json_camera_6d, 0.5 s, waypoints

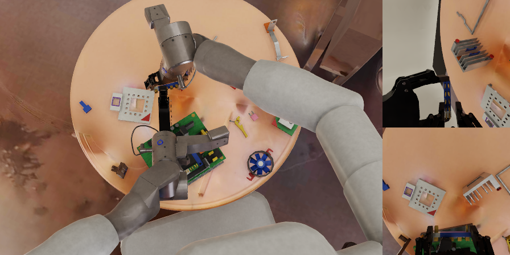R -63 -108 1210, -16 19 97, 95 -24 21, 62. L -68 -83 1209, -7 -77 63, -1 63 77, 18. Camera 1304, 0 -23 -97
{"right": {"position": [-0.063, -0.108, 1.210], "rotation": [-0.270, -0.952, 0.143, 0.949, -0.238, 0.206], "gripper": 0.062}, "left": {"position": [-0.068, -0.083, 1.209], "rotation": [0.998, -0.047, 0.047, -0.007, 0.633, 0.774], "gripper": 0.018}}

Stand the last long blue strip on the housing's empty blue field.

{"right": {"position": [-0.064, -0.106, 1.210], "rotation": [-0.272, -0.951, 0.145, 0.948, -0.239, 0.211], "gripper": 0.049}, "left": {"position": [-0.067, -0.069, 1.197], "rotation": [0.998, -0.045, 0.048, -0.009, 0.634, 0.773], "gripper": 0.017}}
